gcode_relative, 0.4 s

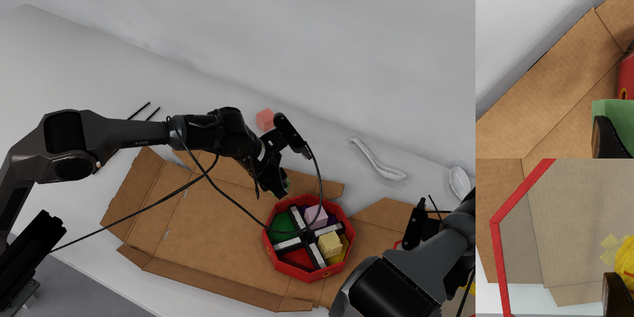R 326 -417 118, 4 -1 -100, 100 5 4, 24. L 389 -78 97, 36 -28 -89, -60 -80 1, 26. Camera -201 -297 984, 54 28 -79, 46 -89 0

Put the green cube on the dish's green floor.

T1 G91 G1 X0.0 Y0.0 Z0.0 A0.0 B0.0 C0.0 S9.9
T2 G91 G1 X-38.4 Y-31.4 Z-12.3 A0.2 B0.0 C-2.7 S24.7
